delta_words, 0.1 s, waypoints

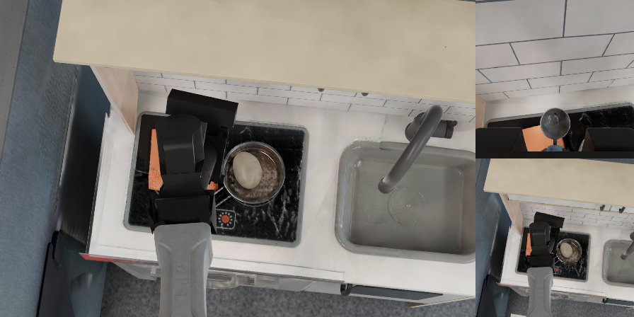R -50 1141 277, 15 70 70, 98 1 -22, 15. Camera 1217, 0 98 22, 100 0 0

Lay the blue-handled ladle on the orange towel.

R left 17 down 18 near 13 tipnear 1 cw 3 close 15
